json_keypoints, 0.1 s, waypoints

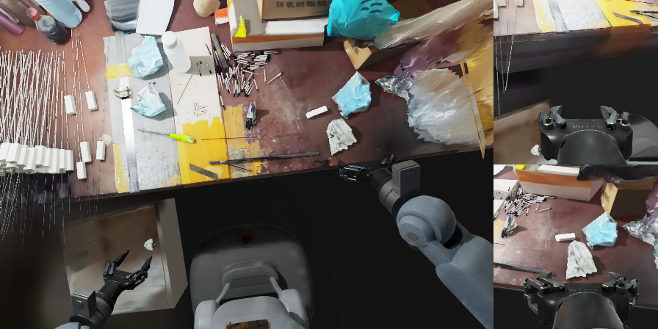R 404 -343 829, 57 7 -82, 13 -99 0, 103. L 191 316 705, 47 -29 -83, -30 -94 16, 77. Camera 334 -26 1646, 9 -2 -100, -13 -99 1
{"right": {"points": [335.0, -351.5, 926.6, 395.9, -282.3, 828.4, 411.2, -404.0, 828.7]}, "left": {"points": [135.2, 351.1, 805.2, 176.8, 270.6, 712.8, 205.7, 361.6, 697.2]}}

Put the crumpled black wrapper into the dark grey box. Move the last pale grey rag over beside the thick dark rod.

{"right": {"points": [335.8, -351.2, 926.6, 396.0, -281.9, 827.9, 412.1, -404.1, 828.8]}, "left": {"points": [147.6, 343.3, 840.4, 193.7, 262.3, 751.0, 221.5, 352.6, 734.8]}}
